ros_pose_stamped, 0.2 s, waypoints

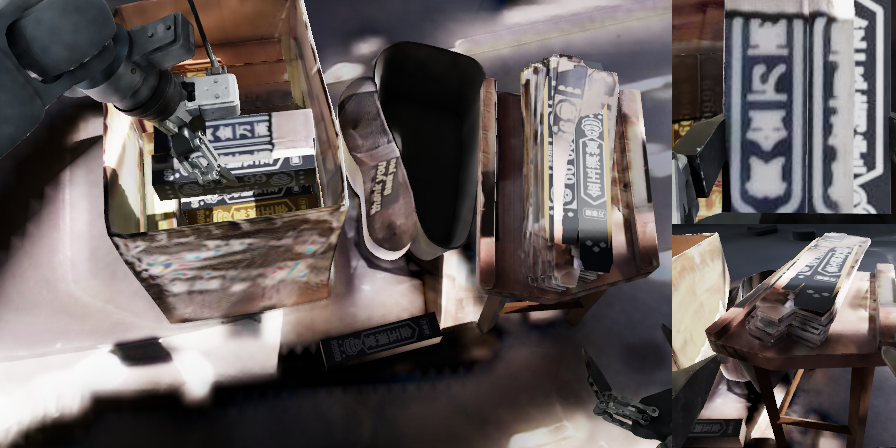R 297 -335 382, 93 24 -26, 25 -97 -2, 101. L 545 122 420, 3 -42 -91, -100 -9 1, 82. Camera 99 15 1215, 40 -2 -92, -5 -100 0
right_pose: {position: {x: 0.2967, y: -0.3351, z: 0.3818}, orientation: {x: -0.789, y: -0.095, z: -0.601, w: 0.082}}
right_gripper: {position: 0.1014}
left_pose: {position: {x: 0.5449, y: 0.1224, z: 0.4198}, orientation: {x: 0.723, y: -0.656, z: 0.155, w: 0.148}}
left_gripper: {position: 0.0822}

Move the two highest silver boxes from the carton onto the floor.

left_pose: {position: {x: 0.4948, y: 0.1082, z: 0.4598}, orientation: {x: 0.719, y: -0.660, z: 0.157, w: 0.149}}
left_gripper: {position: 0.0783}
